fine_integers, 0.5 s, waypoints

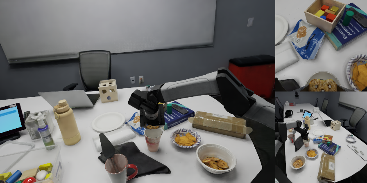R 544 204 130, 56 -41 -72, -60 -80 -1, 58. Camera 17 596 620, 77 -48 -41, -56 -82 -10
54426,20407,13006,25729,-8730,10461,5813

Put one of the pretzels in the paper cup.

54536,20497,11591,25653,-8672,10486,6386
